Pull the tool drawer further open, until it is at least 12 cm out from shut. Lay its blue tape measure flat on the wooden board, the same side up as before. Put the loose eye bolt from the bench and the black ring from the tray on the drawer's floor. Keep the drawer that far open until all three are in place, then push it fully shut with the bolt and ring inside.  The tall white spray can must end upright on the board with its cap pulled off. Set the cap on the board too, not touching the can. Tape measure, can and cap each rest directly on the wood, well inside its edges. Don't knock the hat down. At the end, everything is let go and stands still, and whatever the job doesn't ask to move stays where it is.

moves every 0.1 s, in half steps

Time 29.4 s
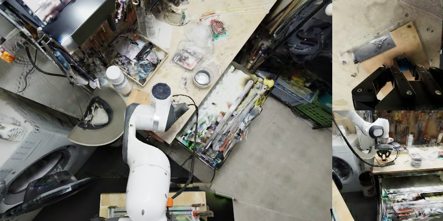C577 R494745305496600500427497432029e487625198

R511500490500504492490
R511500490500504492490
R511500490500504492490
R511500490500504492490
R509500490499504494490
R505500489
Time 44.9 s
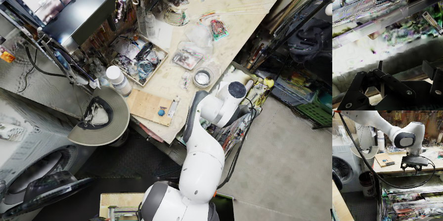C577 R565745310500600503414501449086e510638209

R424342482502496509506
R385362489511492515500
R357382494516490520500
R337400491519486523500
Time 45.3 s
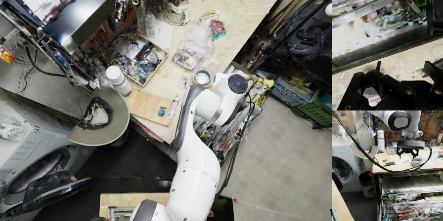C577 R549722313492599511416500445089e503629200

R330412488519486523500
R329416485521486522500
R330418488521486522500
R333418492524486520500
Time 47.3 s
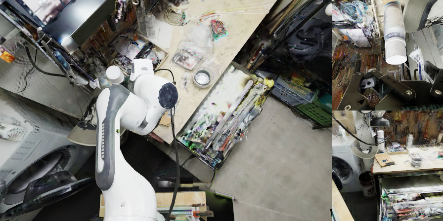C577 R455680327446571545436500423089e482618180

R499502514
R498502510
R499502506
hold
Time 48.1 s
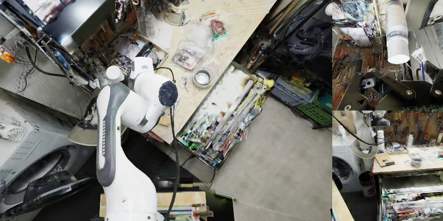C577 R455680329445571545436500423089e483618182

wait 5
R486518507
R473536516
R460556527
R452570538
R454570538
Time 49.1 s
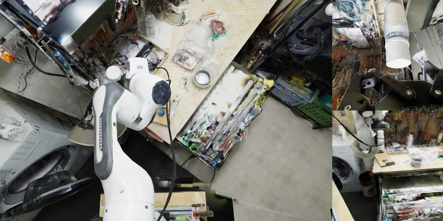C577 R449687332446571545436500423089e483620186

R460562538
R467546535
R474534533
R483518527
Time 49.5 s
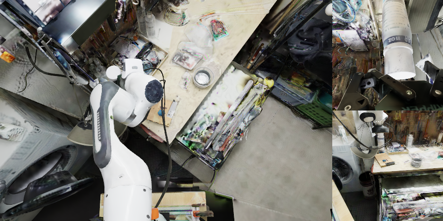C577 R444695335446571544436499423089e483622191

R491508518
R497500514
R497498512
R498498510
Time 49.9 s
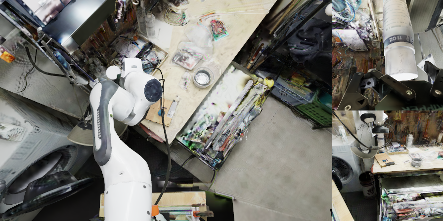C577 R444695336446571545436499423089e483622193

R498500508
R498502508
R499504506
R501502502
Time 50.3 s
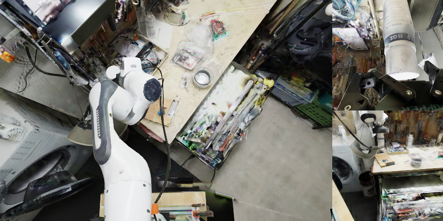C577 R443695337445571545436499423089e483623193

R504502501
R504500499
R504500499
hold
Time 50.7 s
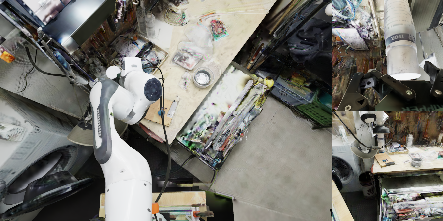C577 R444695338445570545436499423089e483623194

hold
hold
R499500498500500500460
R500500498500500500460
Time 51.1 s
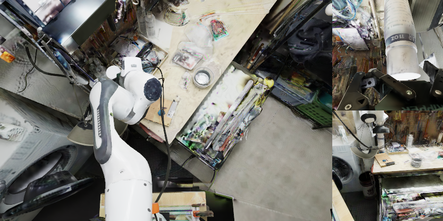C577 R443695338446571545436500423082e483623194

R500500498500500500460
R500500498500500500460
R500500498500500500460
R499500498500500500460
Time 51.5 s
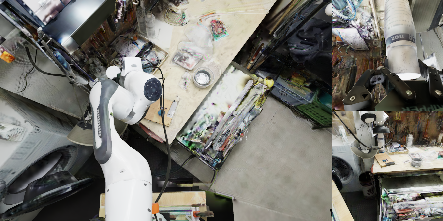C577 R444695338446571545436500423062e483623194

R499500498500500500460
R499500498500500500460
R499490498
R498480500
R500456502
R500434502
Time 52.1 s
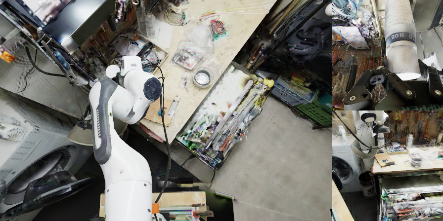C577 R444693339446570546436501423062e483623193

R498424500
R497426495
R500448492
R502470490493500502490
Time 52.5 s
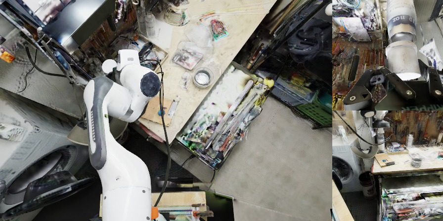C577 R443684340446570547436503423062e483622192

R505488489493500502490
R505496489491500502490
R504496491494500501490
R504496491494500501490
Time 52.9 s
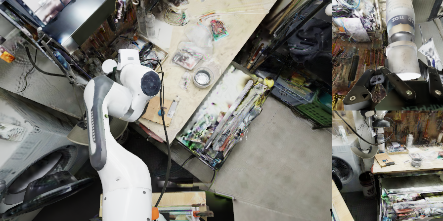C577 R443684339446570546436502423062e483622192

R502494492
R501494494
R499496496
R499498498
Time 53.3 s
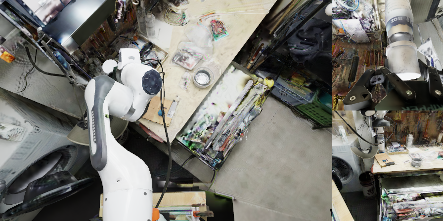C577 R444683338446571545436500423062e483622191

hold
hold
hold
hold
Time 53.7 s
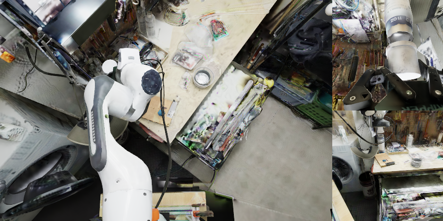C577 R443683338446571545436500423062e483622191

R514498483
R533496467
R566490434
R592486403
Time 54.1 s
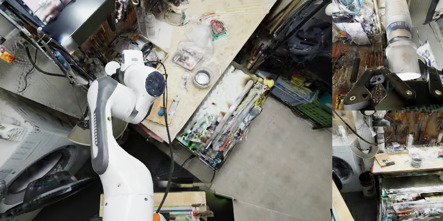C577 R449682335446572544436499423062e483620188

R596500394
R590516394
R557568419
R528614445
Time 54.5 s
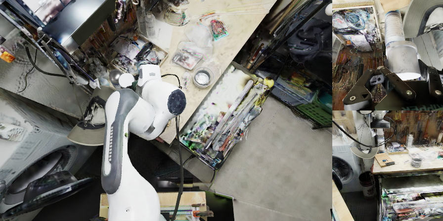C577 R461685322446572544436499423062e482617178

R508656469
R505678489
R503684503506502499490
R502682511507502498490
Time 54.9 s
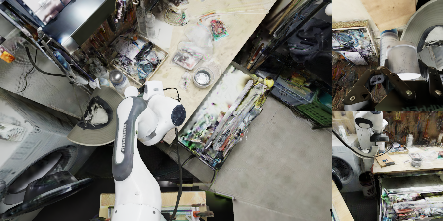C577 R462709318444571543437497423062e483618181

R503660515507502498490
R503640515507502498490
R503612515507502498490
R504592515507504496490
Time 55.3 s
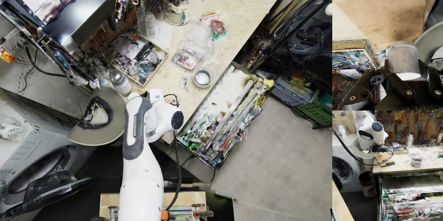C577 R462729318444571542437496422062e486622191

R503568513505504495490
R503550513505504495490
R501536513507502496490
R503530515507502496490
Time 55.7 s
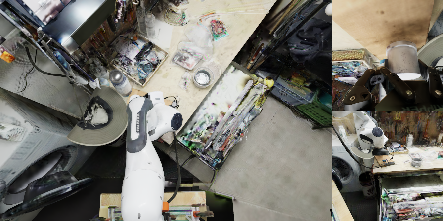C577 R462736318444571542437497422062e487624195

R503522515507504496490
R503518515507504496490
R503514515505504497490
R503512513505504497490
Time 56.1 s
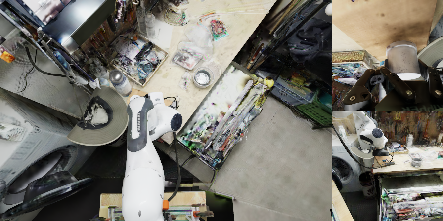C577 R462737318444571543437497422062e487624196

R503512513505504497490
R503510513505504497490
R503510511
R502508509
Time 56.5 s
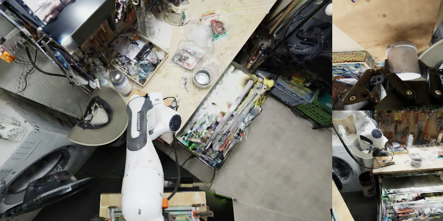C577 R462739319445571544436499423062e487624197

R502504507
R503500505
hold
hold
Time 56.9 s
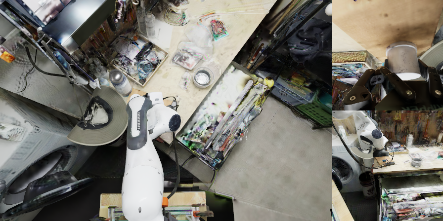C577 R462739319446571545436499423062e487625197

hold
hold
R502500499500500500527
R502500499500500500527
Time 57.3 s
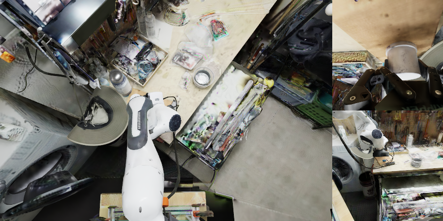C577 R462739320446571545436500423065e487625197

R503476495500500500527
R506454493500500500521
R507416489500498500512
R506386483
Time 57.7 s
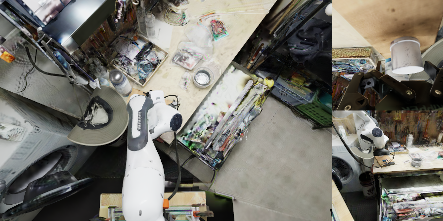C577 R464734321447570547435502424089e487624195

R500352482
R497332479
R490322483493498502500
R485322486493500502500
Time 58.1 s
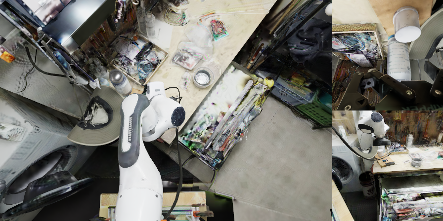C577 R464710323446569548436503423089e484620186

R472352497491500502500
R461382507491498502500
R458432510489498502500
R455470514489498502500
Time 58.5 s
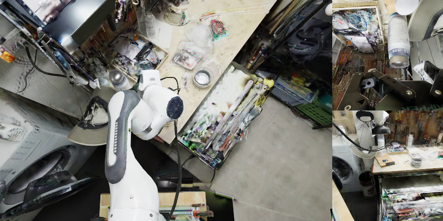C577 R460691326446569549435503424089e483618181

R468496507489498502500
R479506501490498500500
R491508496490500500500
R493506494492500500500
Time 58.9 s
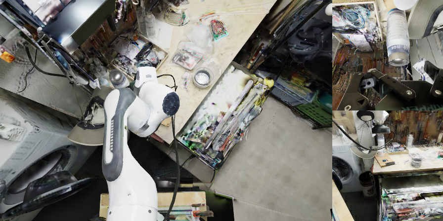C577 R457691328446569548436502423089e483618182

R494502492492500500500
R494500490492500500500
R494500490494498501500
R494500492
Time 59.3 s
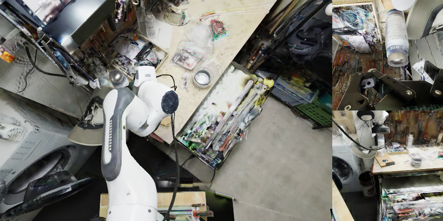C577 R456691327446570546436501423089e483618182

R498500493
R501500496
hold
hold
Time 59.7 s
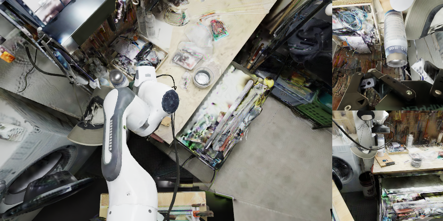C577 R456692327445571545436499423089e483619183

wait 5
R487520511
R472538522
R458560537
R450576554
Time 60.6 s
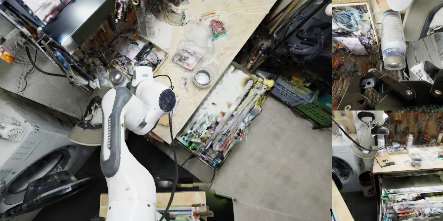C577 R452696328445571543437498422089e483620185

R451574558
R457566558
R467552552504504499500
R474540547506504499500
